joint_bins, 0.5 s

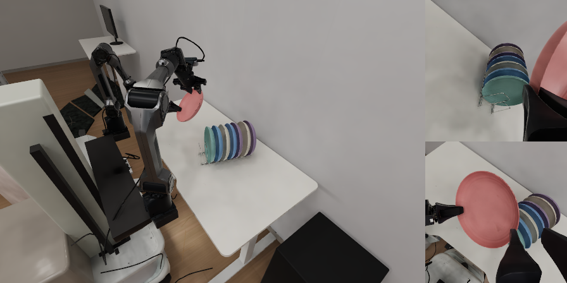R joints 48 89 -90 -16 60 11, 316 -32 413, 51 27 -81, 61 -79 12, 37. L joints -20 89 -14 19 -55 -65, 300 133 243, 76 -58 -30, -10 -56 82, 5. Camera -91 -764 805, 44 64 -64, 83 -56 0

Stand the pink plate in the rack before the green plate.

127 130 129 128 125 128 91 128 129 128 128 126 127 0
